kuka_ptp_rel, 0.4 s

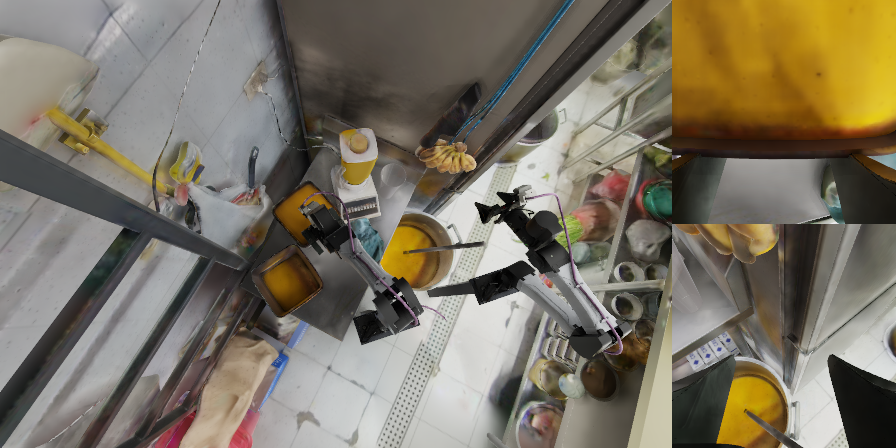R joints 7 34 29 -10 1 0, 273 -194 213, 96 12 -25, 12 -99 0, 83. L joints 19 94 66 -36 -1 -4, 341 350 91, 42 17 -89, 39 -92 1, 87. Camera 98 386 1156, 25 -7 -96, -30 -95 -1

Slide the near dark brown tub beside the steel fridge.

R: GRIP(84.0)
L: PTP_REL {A1 -0.74, A2 -7.68, A3 -6.86, A4 -0.65, A5 -0.50, A6 -0.72}
L: GRIP(87.0)
